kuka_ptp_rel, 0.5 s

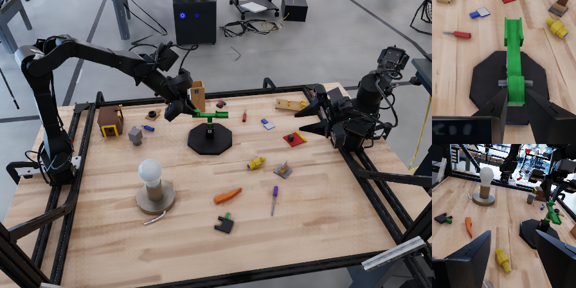R joints 46 24 18 -16 47 5, -54 -234 198, 8 96 -25, 98 -2 22, 42. L joints 28 97 64 -19 25 28, 136 52 127, -12 -69 -72, -99 16 1, 16. Camera -659 95 726, 72 -11 -69, -15 -99 0

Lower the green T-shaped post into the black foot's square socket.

L: PTP_REL {A1 0.30, A2 1.16, A3 -1.23, A4 2.08, A5 0.71, A6 0.70}
L: GRIP(0.0)
